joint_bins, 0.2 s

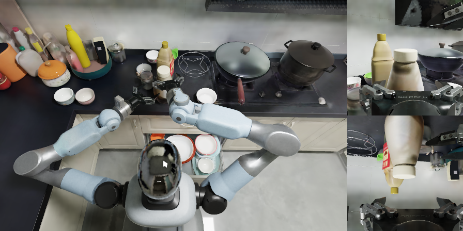R joints -88 -54 102 116 -26 8 -56, 529 3 312, 93 26 -28, -27 96 0, 104. L joints 132 18 -119 -126 -104 13 -17, 539 69 200, 78 -62 -10, -62 -78 0, 103. Camera -157 -27 980, 55 -2 -83, 1 -100 3

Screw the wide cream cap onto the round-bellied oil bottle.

129 128 129 127 130 130 128 255 128 125 128 128 128 129 132 254
